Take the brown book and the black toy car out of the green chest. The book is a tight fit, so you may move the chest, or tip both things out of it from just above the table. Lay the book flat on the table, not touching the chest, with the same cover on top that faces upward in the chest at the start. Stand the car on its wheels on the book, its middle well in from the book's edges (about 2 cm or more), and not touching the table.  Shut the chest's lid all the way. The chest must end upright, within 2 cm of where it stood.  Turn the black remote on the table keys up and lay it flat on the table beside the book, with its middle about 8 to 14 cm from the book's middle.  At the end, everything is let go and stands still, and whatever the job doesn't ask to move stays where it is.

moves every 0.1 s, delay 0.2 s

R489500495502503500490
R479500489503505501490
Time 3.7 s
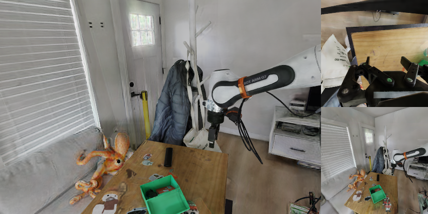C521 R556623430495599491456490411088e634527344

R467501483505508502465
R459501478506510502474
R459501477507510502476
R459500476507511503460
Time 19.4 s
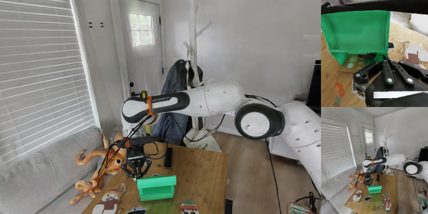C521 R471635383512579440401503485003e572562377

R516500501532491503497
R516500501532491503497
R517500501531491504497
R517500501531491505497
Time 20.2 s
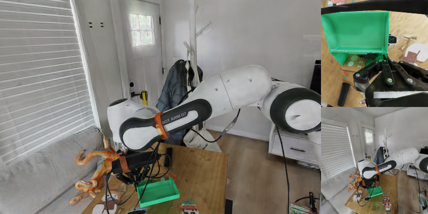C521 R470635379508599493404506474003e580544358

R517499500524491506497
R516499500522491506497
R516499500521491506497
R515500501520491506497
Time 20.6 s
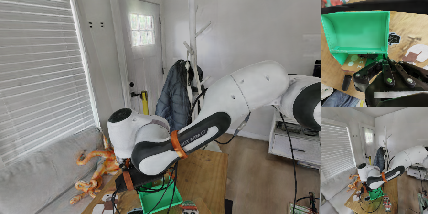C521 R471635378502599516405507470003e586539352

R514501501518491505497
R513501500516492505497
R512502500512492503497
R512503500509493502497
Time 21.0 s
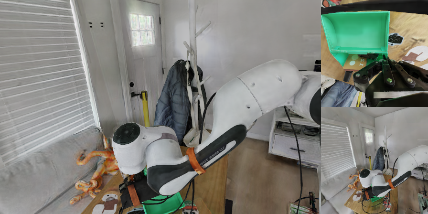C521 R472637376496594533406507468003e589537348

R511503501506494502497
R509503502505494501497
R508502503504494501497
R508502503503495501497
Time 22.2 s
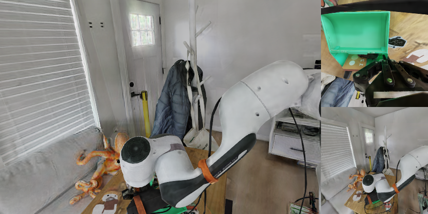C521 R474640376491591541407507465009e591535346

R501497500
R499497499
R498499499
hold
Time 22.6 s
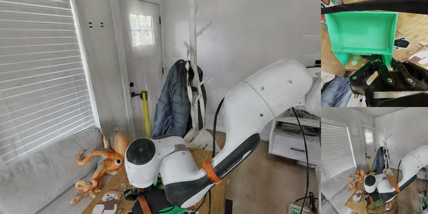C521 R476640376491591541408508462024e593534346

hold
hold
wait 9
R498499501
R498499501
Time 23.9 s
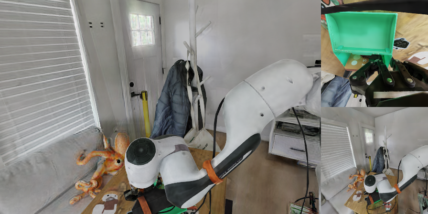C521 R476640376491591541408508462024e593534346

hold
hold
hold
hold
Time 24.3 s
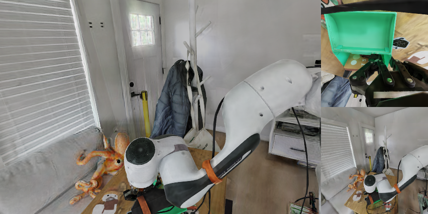C521 R475640376490591541408508462024e593535346

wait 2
R501492500
R501483500
R502471500499496499500
R504461500498493498500
R509453500496487497500
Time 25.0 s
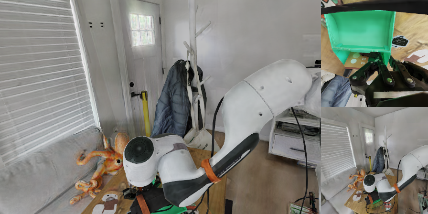C521 R475638377491590542408508462024e593534346

R512450500495483495500
R515450502495479494505
R517452502495477494505
R517460502494476493505
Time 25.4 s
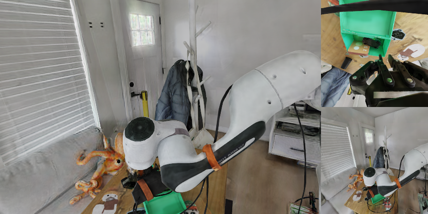C521 R475625378488591539414510451024e598532345

R517467502494475493500
R516478502494474493500
R515486502494474493500
R515493502493474493500
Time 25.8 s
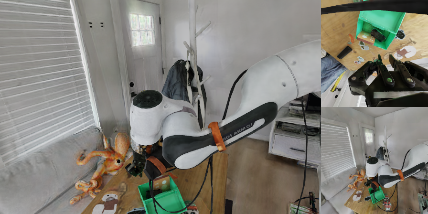C521 R478613380486594532429513431029e605530344

R515497502493474493500
R516499503494474494500
R516499503494475494500
R516499502494475494500
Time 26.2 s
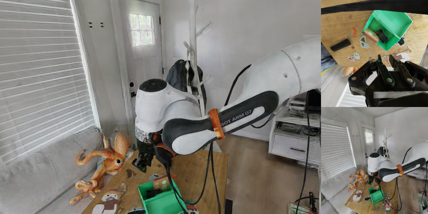C521 R480611382486596524450514414029e608529344

R516498502494474494500
R515497502494474494500
R514496502493474494500
R513498503493475494500
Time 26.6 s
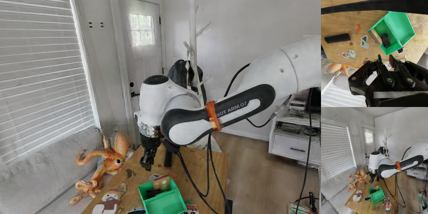C521 R484612385489598517475513404029e608529345

R512501503493475495500
R511509505493474495500
R510516505493475495500
R506514504495482496500
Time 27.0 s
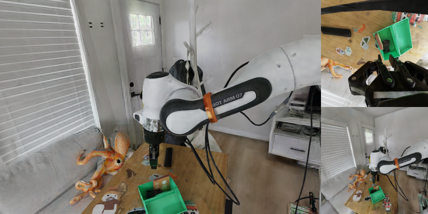C521 R488612387493599509501510400029e608529346

R504515503495485497500
R502513502495488498500
R502512501495489498500
R502510502496490499500
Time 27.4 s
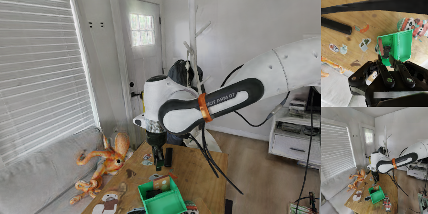C521 R491617389497600505521506402029e607530347

R501507501496493500500
R500506501496494500500
R500506501497494500500
R500506501497494500500
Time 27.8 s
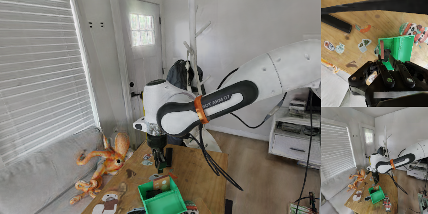C521 R492621390499600503531503405029e605530348

R500506501497494500500
R500504500497496500500
R499501500497497500500
R499499499497499501500
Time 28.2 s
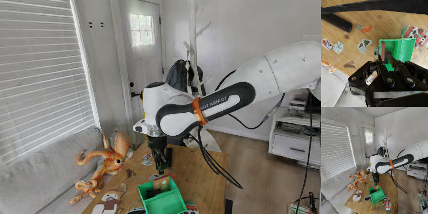C521 R492623391501600502536502407029e604531349

R498498498497499501500
R498498498497500501500
R498498498497500501500
R498498499
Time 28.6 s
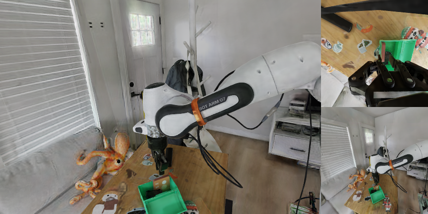C521 R492624391501600502538501407029e603531349

hold
hold
hold
hold
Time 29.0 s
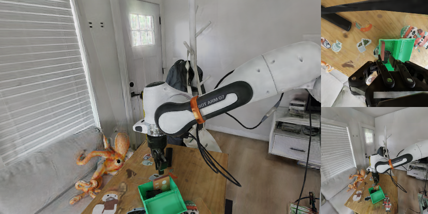C521 R492623391501600500538499407029e603531350

hold
R501505499
R501511499
R501516499
R501519499
R501519499
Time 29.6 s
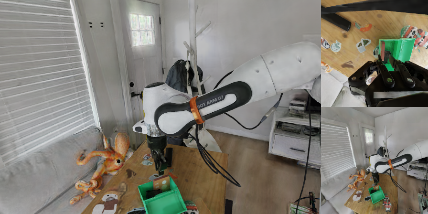C521 R492624390501600499538499407029e603531350

R501516499502500502500
R501514499502500503500
R501512499502500503500
R502512499
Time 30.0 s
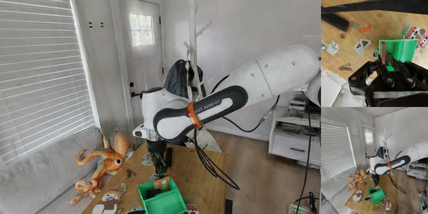C521 R492629390502600498538498407029e601532351

R502510499
R502510499
R501510499
R501508499
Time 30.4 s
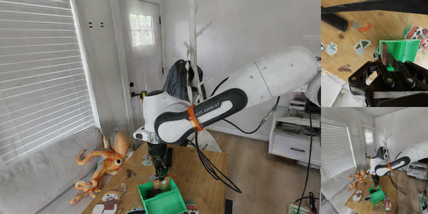C521 R492631390502600499538498407029e601532351

R501506499
R501505499
R501504499
R502503498
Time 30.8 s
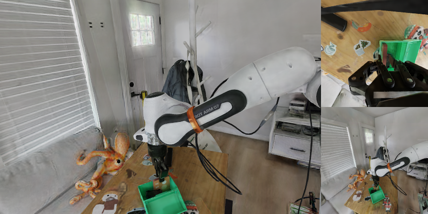C521 R492633391501600499538498407029e600532351

R503501498
R503498498501500500470
R503497498501500500470
R502497499501500500473
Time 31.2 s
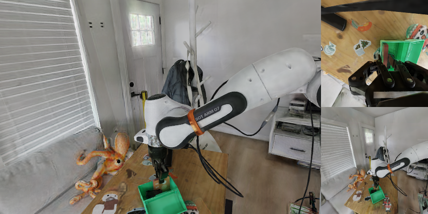C521 R492634391500600499538499407028e601532351

R501498500501500500484
R501499501500501499489
R500500502500501499489
R500500502500501499489
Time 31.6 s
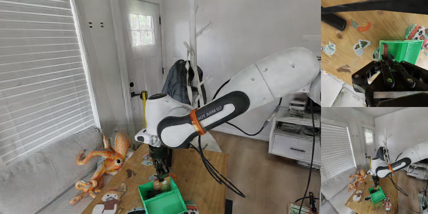C521 R492633390500600500538500407011e602532350

hold
hold
hold
hold
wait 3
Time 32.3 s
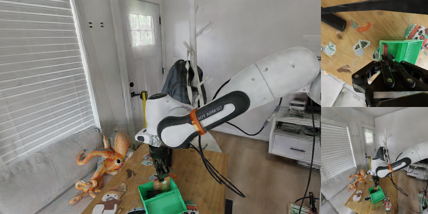C521 R492633390500600500537500407011e602531350

hold
hold
R498500500
R498500500
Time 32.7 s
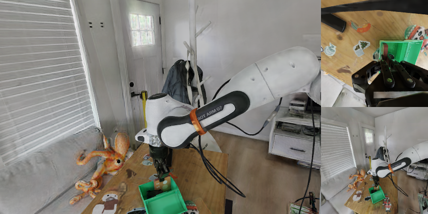C521 R493633390500600500537500407011e602532350

R498501500
hold
hold
hold
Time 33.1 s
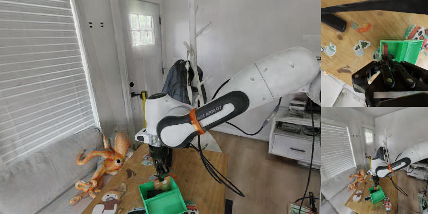C521 R493633390501600500537500407011e601532350

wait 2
R500494499
R500489499
R501476498
R502464496
R504456495
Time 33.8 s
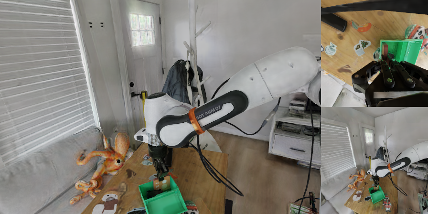C521 R492632390501600500537499407011e601532350

R505451494501500501490
R506457496504500502490
R507465498507501503490
R509478504512502504490
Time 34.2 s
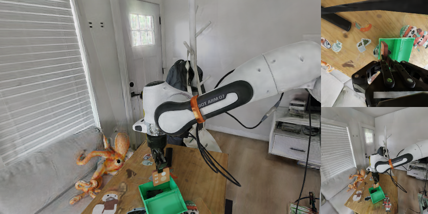C521 R492621390500600500537500407011e604531349

R511488507516502505490
R516497513520502507490
R521503516522502509490
R529507517524502510490
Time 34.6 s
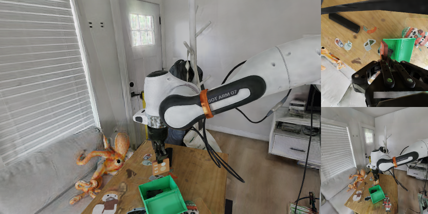C521 R492613394497599513535513407011e609529347

R535509517524502510490
R542511512524502510490
R547513509524502510490
R552516501524502510490
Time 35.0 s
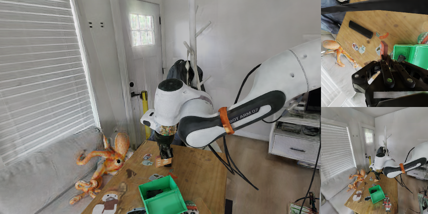C521 R497614402491592537530538412011e617528343

R555519495524501510490
R555524487524501509490
R554527482523501508490
R542522483516500506490
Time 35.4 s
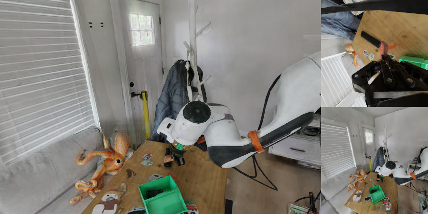C521 R508618406485578560522562425011e626527336

R537524483515500506490
R534525485517500506490
R530530486517501505490
R528534486516501504490
